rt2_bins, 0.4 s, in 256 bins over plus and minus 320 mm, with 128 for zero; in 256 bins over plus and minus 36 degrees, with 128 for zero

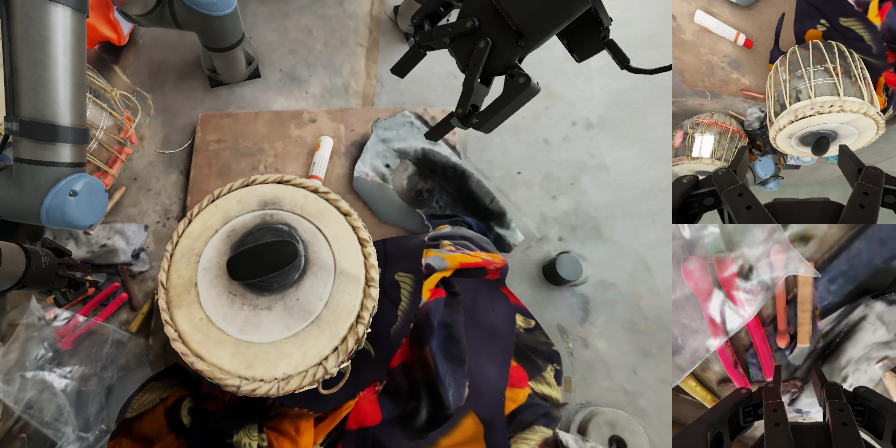R 519 -653 52, -10 8 -99, -96 -28 7, 32. L 575 -62 442, 4 -64 -77, 100 7 0, 84. Camera 795 -213 755, -33 10 -94, 27 96 1

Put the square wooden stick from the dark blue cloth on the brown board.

0 127 127 122 128 128 130 194 128 128 128 128 128 128 10
